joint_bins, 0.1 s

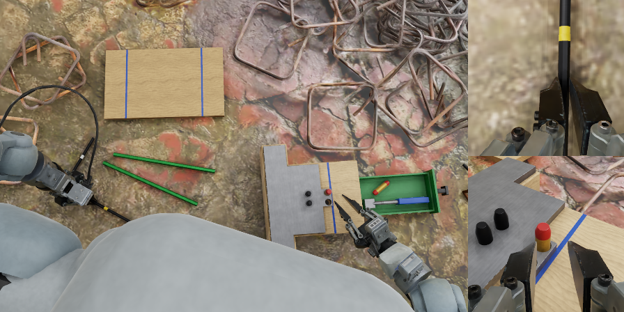R joints -93 45 13 84 17 28 -30, 271 -197 123, 54 72 -44, 82 -57 6, 24. L joints 56 -16 47 -79 4 -17 26, 82 404 11, -14 -36 -92, -98 17 8, 8. Camera 108 20 1174, 18 6 -98, 31 -95 0

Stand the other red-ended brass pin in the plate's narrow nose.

127 115 131 141 112 115 132 63 128 128 128 128 128 128 128 0
